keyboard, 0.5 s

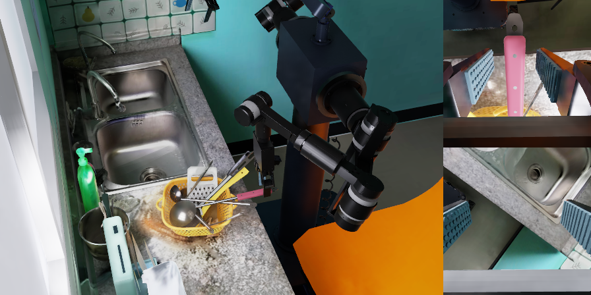R -100 1104 2055, -30 95 -9, -79 -19 58, 84. L 137 1314 1313, 6 100 1, 23 -1 -97, 45. Camera 1439, 0 66 75, 100 0 0

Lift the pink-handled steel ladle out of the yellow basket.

L> d2 f13 x45
